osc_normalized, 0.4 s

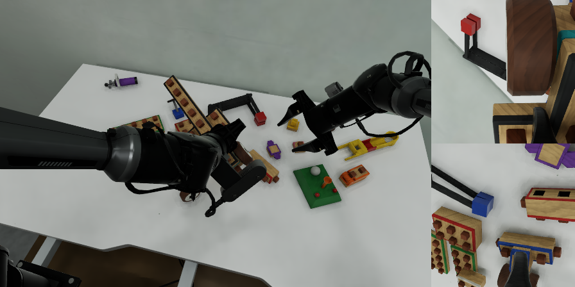R 416 -117 153, 8 50 -86, -66 -62 -42, 61. L 322 39 198, 65 0 -76, -57 65 -50, 31. Camera 21 -22 643, 56 12 -82, 21 -98 0

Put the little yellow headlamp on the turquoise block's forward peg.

[0.243, -0.054, -0.082, -0.311, -0.190, 0.229, -0.23, -0.007, 0.012, 0.055, -0.267, 0.122, 0.331, 1.00]
